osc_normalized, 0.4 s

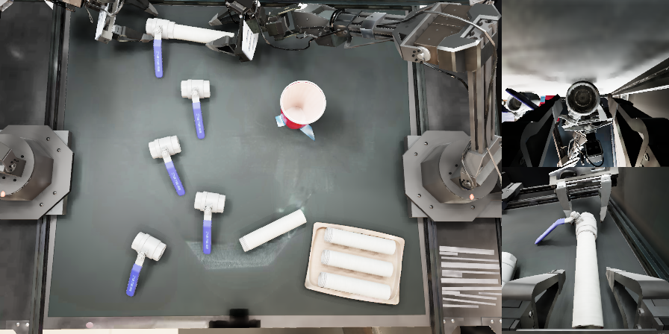R 323 68 32, 7 89 -46, 99 -13 -10, 51. L 346 211 28, -9 -87 -49, 99 -14 6, 54. Camera -116 6 863, 15 -3 -99, 0 -100 4

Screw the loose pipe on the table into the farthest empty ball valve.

[-0.063, -0.112, 0.371, -0.012, -0.007, 0.020, -0.54, -0.017, 0.155, 0.425, 0.003, 0.006, 0.001, -0.65]
